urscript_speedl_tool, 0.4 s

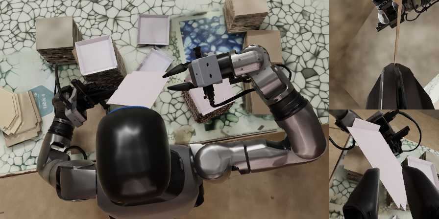R 10 610 218, -92 35 -15, -28 -34 90, 20. L -118 700 229, 85 -52 1, 45 73 -51, 0. Camera 948, 0 97 25, 100 0 0

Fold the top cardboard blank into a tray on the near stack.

speedl(in_tool([0.000, 0.002, 0.002, 0.00, 0.02, -0.01]), a=5) # right
rq_move(190) # right
speedl(in_tool([-0.002, 0.004, -0.001, 0.01, 0.00, -0.04]), a=5) # left
rq_move(255) # left
